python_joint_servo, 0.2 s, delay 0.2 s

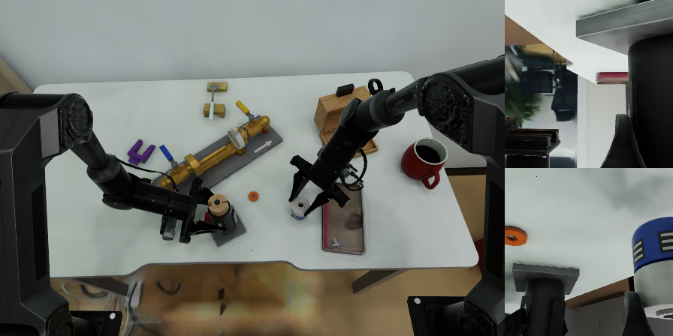R joints 16 132 -67 42 56 30, 252 -95 83, -41 47 -78, -75 -66 0, 39. L joints -4 145 -49 -89 63 4, 236 86 60, -13 -88 -46, 99 -13 -1, 50. Camera -10 0 728, 48 2 -87, -3 -100 -3
right.servo_j([0.275, 2.299, -1.168, 0.728, 0.985, 0.523])
right.gripper.move(0.039)
left.servo_j([-0.061, 2.524, -0.860, -1.560, 1.095, 0.069])
left.gripper.move(0.050)

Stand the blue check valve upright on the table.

right.servo_j([0.261, 2.392, -1.192, 0.728, 0.941, 0.442])
right.gripper.move(0.000)
left.gripper.move(0.010)
